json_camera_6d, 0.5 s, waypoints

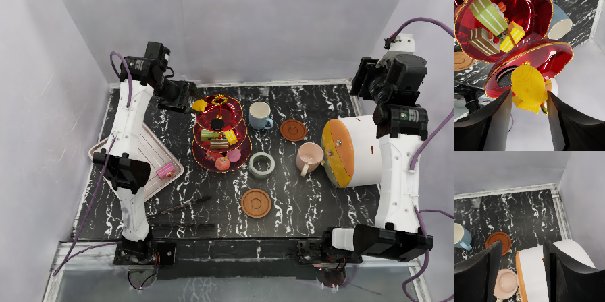R 380 -194 745, 13 -65 74, 99 10 -9, 48. L -94 -148 862, 42 18 89, 25 -97 7, 38. Camera 965, -3 -50 -86
{"right": {"position": [0.380, -0.194, 0.745], "rotation": [0.019, -0.750, -0.662, 0.991, 0.104, -0.089], "gripper": 0.048}, "left": {"position": [-0.094, -0.148, 0.862], "rotation": [-0.870, -0.192, 0.454, 0.250, -0.966, 0.071], "gripper": 0.038}}

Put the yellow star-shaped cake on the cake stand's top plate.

{"right": {"position": [0.380, -0.194, 0.746], "rotation": [0.019, -0.751, -0.660, 0.991, 0.102, -0.087], "gripper": 0.048}, "left": {"position": [-0.065, -0.145, 0.900], "rotation": [-0.890, -0.058, 0.453, 0.133, -0.982, 0.134], "gripper": 0.000}}
